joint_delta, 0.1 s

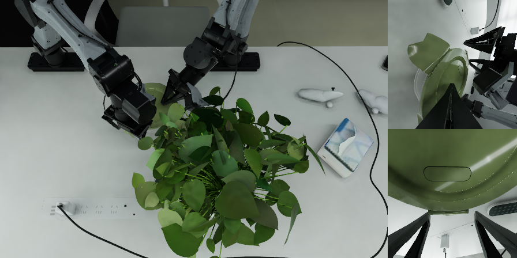R joints 46 123 102 -65 7 -103, 311 -13 78, 13 -3 -99, 51 86 4, 79. L joints -36 64 17 11 17 -73, 217 87 93, 45 -70 -56, 23 -51 83, 0. Camera 692 165 834, -46 1 -89, 1 100 1

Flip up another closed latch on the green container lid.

R481513549430491468501 L491556477548488494500
